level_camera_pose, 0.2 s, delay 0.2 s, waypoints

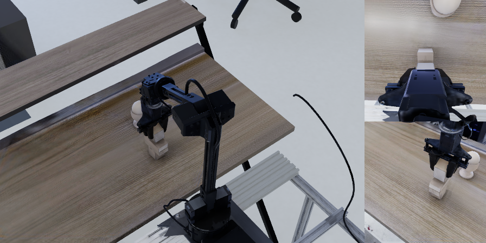R -69 936 839, 0 100 0, 77 0 64, 30. Camera 1032, 0 73 68, 100 0 0
R483734460500600500577500564030

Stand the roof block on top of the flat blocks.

R483737460501600500577500564024
